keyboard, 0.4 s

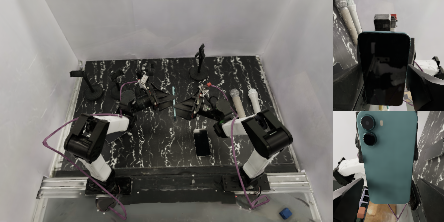R 30 756 458, -93 -9 35, -1 98 22, 90. L 4 745 497, 91 -5 41, 6 -97 -24, 71. Camera 962, -2 86 51, 100 2 0

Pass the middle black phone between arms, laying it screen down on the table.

R> a1 r1 L> x41
